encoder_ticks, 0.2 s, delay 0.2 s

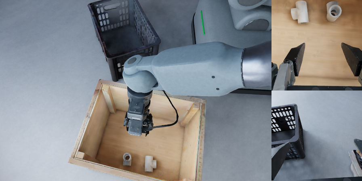R joints -126 64 69 135 33 -24 -23, 302 -332 398, 79 21 -57, 27 -96 2, 101. L joints 41 -16 28 -91 -152 -20 -59, 322 542 165, 1 31 -95, 100 -10 -2, 60. Camera 306 713 862, 5 -45 -89, -100 -6 -2
611,2778,2837,3590,2425,1773,1781,101,2513,1862,2370,1013,320,1815,1372,60

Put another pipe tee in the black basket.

611,2778,2837,3590,2425,1773,1781,101,2627,1845,2309,1084,313,1821,1447,61
